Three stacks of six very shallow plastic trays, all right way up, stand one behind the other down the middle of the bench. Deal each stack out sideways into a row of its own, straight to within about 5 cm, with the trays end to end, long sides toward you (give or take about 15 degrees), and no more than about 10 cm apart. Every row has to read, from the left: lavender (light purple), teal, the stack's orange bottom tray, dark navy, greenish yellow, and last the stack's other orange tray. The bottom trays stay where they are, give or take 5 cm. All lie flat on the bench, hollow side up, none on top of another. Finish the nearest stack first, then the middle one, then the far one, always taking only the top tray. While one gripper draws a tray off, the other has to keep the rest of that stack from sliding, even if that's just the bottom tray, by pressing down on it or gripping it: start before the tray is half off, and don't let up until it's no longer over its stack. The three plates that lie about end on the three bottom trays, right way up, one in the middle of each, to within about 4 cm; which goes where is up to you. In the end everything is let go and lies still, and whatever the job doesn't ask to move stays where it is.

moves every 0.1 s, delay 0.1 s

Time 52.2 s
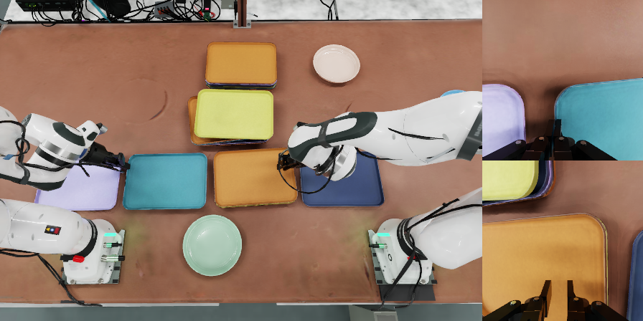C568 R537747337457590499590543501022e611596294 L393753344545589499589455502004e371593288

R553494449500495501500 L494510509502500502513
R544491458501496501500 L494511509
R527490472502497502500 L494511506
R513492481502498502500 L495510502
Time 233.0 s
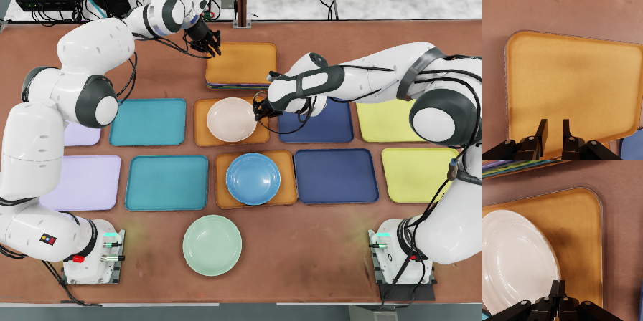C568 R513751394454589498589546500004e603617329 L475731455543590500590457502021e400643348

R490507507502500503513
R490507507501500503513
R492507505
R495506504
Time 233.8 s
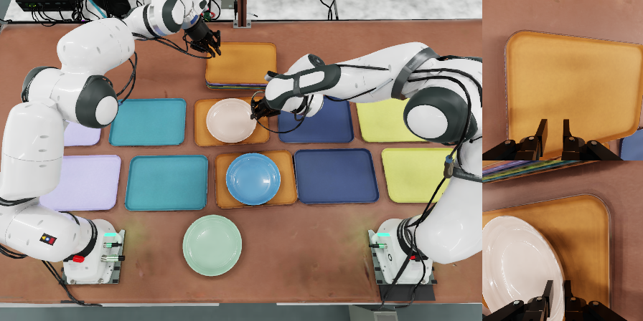C568 R511752396451587499587549501017e602620332 L475731455543590500590457502021e400643348

R518466496500499499505
R517469496502494496505
R516476495503490493500
R515484500508480487500
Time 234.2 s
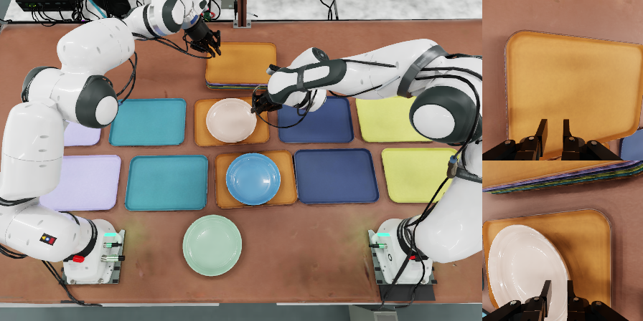C568 R512747399450587501587550503022e603618330 L475731455543590500590457502021e400643348

R512489507513473482500
R507490516517467479500
R502489521519464477500
R500491525520462476500
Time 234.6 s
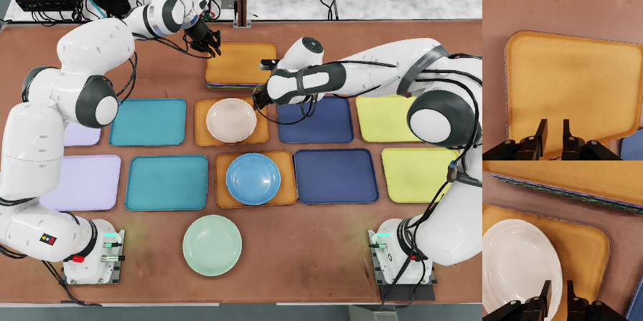C568 R514744403463593502588534534022e601617328 L475731455543590500590457502021e400643348

R500494529520461476500
R500497532521461475500
R501498535521461475500
R501497536522461475500
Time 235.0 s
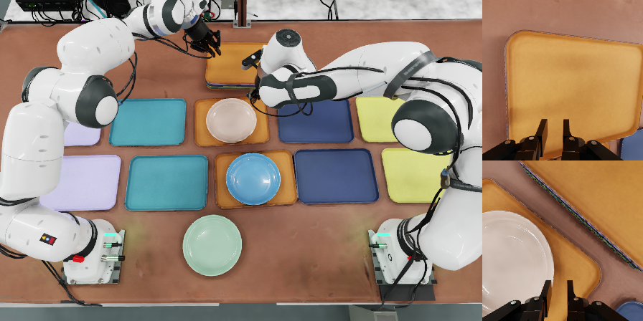C568 R512742411481597512570505571022e595620327 L475731455543590500590457502021e400643348

R501495536522461475500
R502494536522462475500
R503492536522463475500
R503491532519470479500
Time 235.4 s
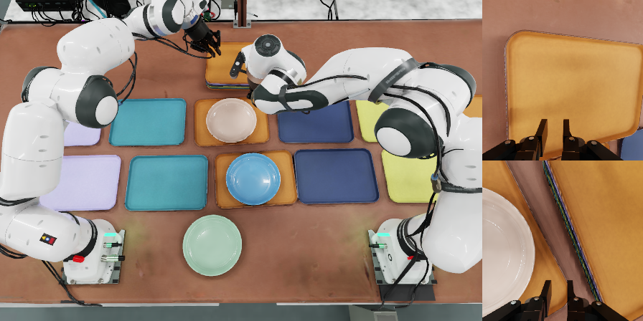C568 R511742420493596528534476591022e589625327 L475731455543590500590457502021e400643348

R503490528517475482500
R503492522512484488500
R503495517509491492500
R504500515506496495500
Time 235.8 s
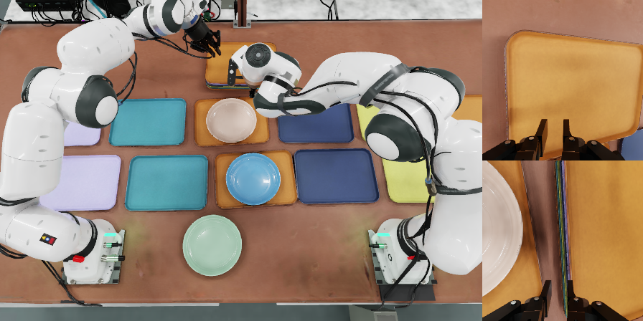C568 R510742427498592539505461592022e586628327 L475731455543590500590457502021e400643348

R505504516505498496500
R505508516505499496500
R504510517505499497500e490513501
R503507516505499497500
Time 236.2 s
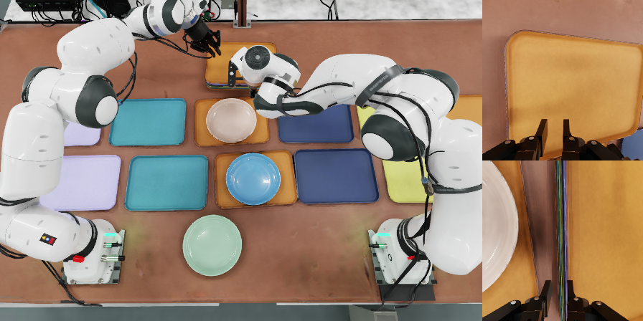C568 R511745428499592540503460592022e585630328 L475731455543590500590457502021e400643348

R503502514505500497500
R504501509504500497500
R504501507503500497500
R503498506503501498500
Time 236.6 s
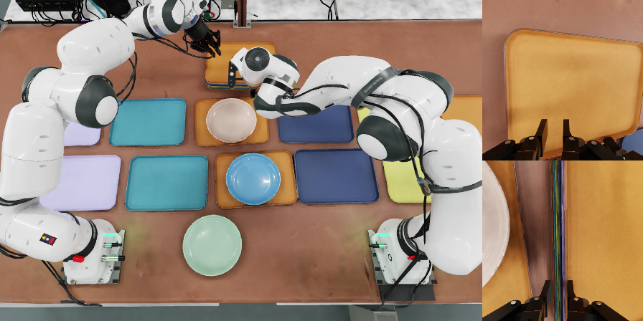C568 R511748431499591541502459591022e584633329 L475731455543590500590457502021e400643348

R503495505503501498500
R503494505503501498500
R503493504503501498500
R502494503
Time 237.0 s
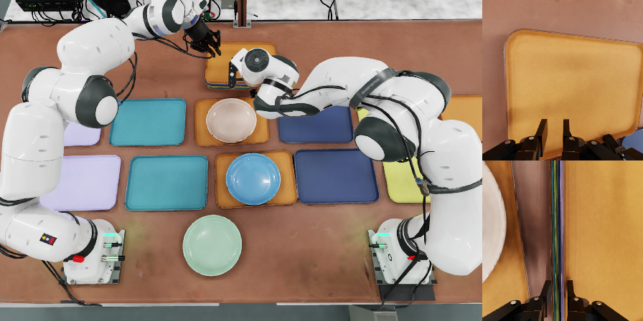C568 R511748432500590543502457590022e583633329 L475731455543590500590457502021e400643348

R502496501
R502498500
R503499500
R503499500
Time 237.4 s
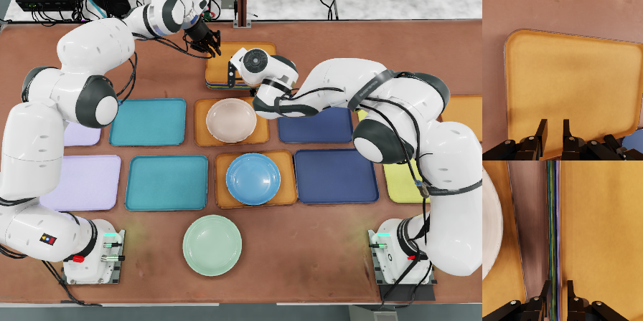C568 R511747432500590544502456590022e582633328 L475731455543590500590457502021e400643348

R503499500
R502499499
R502500499
R502500499
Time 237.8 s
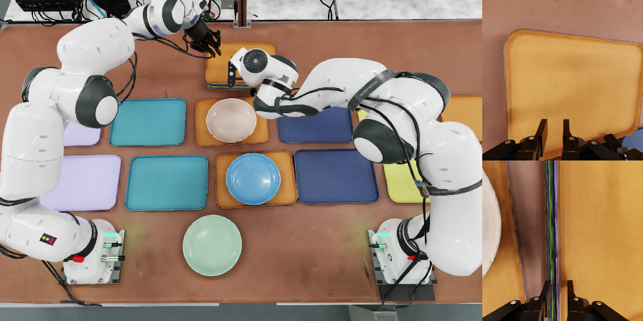C568 R511747433501590544502456590022e582633328 L475731455543590500590457502021e400643348

R502499498
R501499499
hold
hold
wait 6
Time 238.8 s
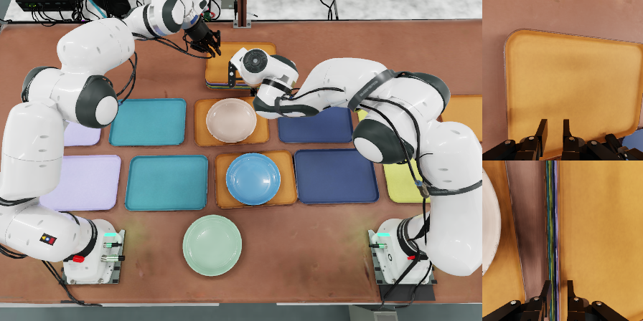C568 R511747433501590544502456590022e582633328 L475731455543590500590457502021e400643348

hold
hold
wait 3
R501501499499500500478
R501501499500500500478
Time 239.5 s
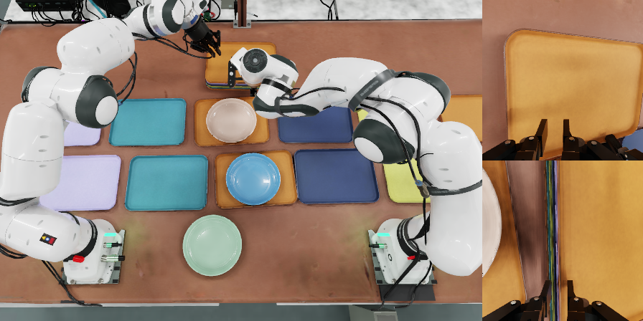C568 R511747432501590544502456590021e583633328 L475731455543590500590457502021e400643348

R500500499500499500479
hold
hold
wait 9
R500498500
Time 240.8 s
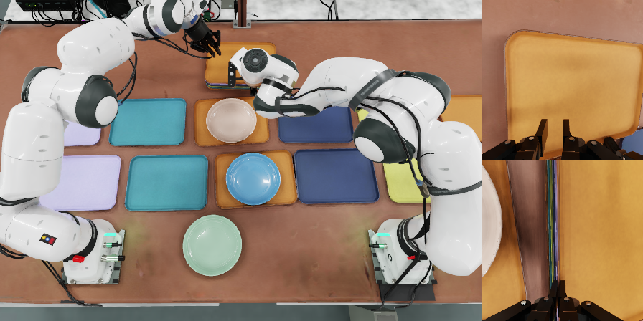C568 R511747432501590544502456590004e583633328 L475731455543590500590457502021e400643348

R500495500
R500486500
R500477501
R500475501
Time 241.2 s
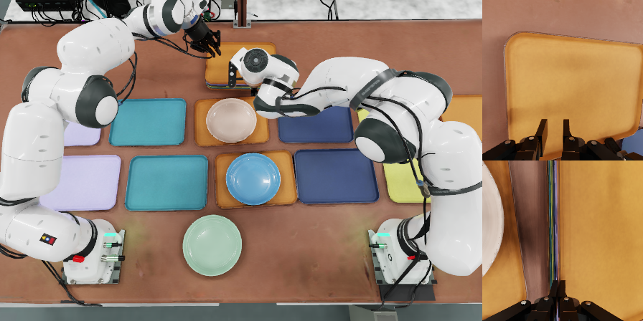C568 R511745432501590544501456590004e583632327 L475731455543590500590457502021e400643348

R501477501
R511485500
R521492501
R539496502499501500496
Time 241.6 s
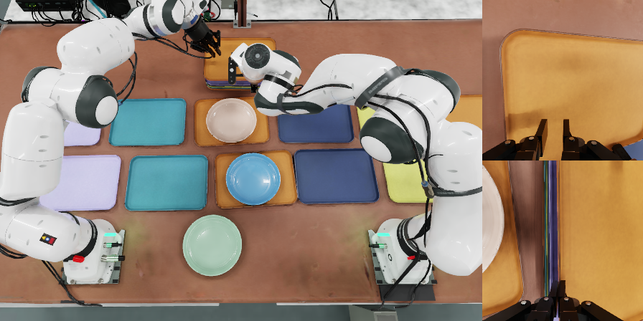C568 R513740432500590544500456590004e586628326 L475731455543590500590457502021e400643348

R554496504499500500496
R559495506 L500503500
R560493505500499501496 L500507500
R544492503 L500518500
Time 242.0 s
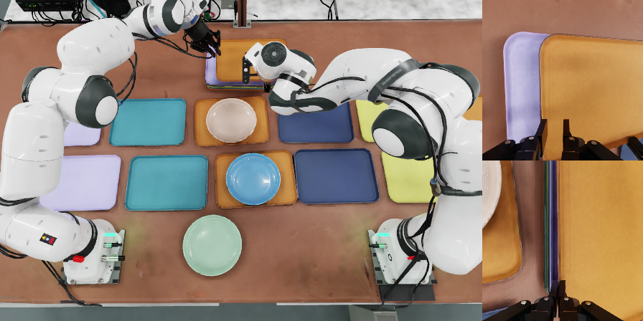C568 R528742433500590543499457590004e591623326 L475731455543590500590457502021e400644348

R528492501 L500529501
R513492501 L500538502
R503493503 L500542504
R499493505 L501536506503500498500
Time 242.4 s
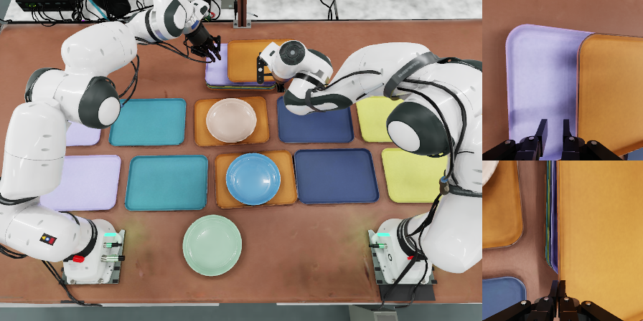C568 R535741432500591542498458591004e595619326 L474738454542591498591458503021e400646349

R499494507 L502528506503500498500
R498494507 L503517506503500498500
R498494507 L503508506503500499500
R499494507 L503503506503501499500
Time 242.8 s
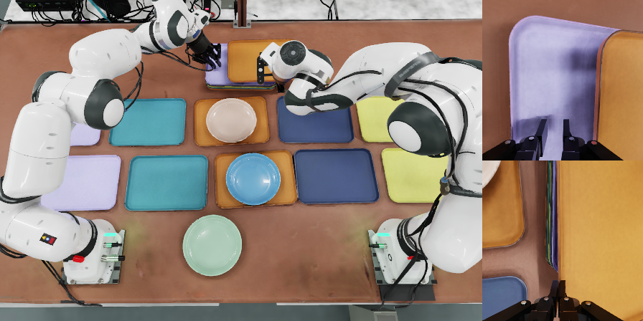C568 R535741432499591542498458591004e595619326 L474747454543590499590457504021e400650350

R500495506 L503502506503501499500
R500497506 L502503505503501499500
R499499504 L502505505503501499500
R498500503 L502506505503501499500
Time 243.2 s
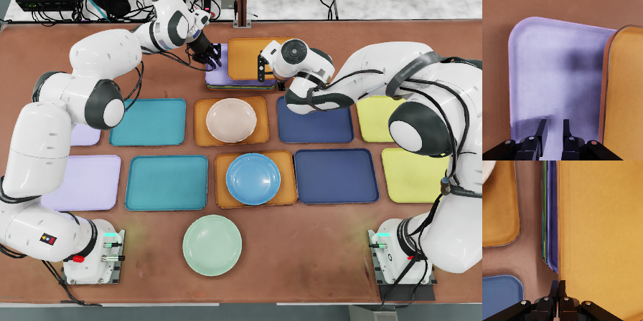C568 R536739433499590543499457590004e596618325 L474747454543590499590457503021e400650350

R497501502 L502506505503501499500
R497501501 L502506505503501499500
R498502501 L503505505503500499500
R499502501 L503505505503500499500
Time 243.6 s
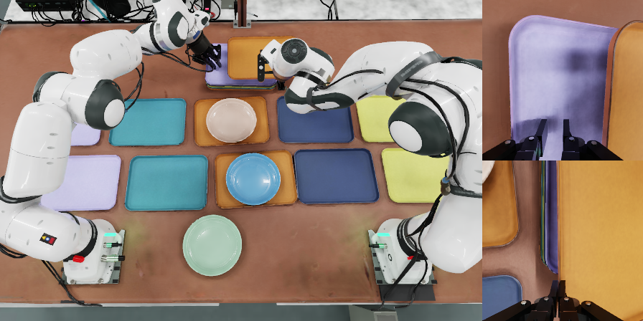C568 R535739433499590544499456590004e596618325 L474748454543590499590457503021e400651350

R499503501 L503505505503500499500
R500503501 L502506505
R500503501 L502506505
R500503501 L502506505
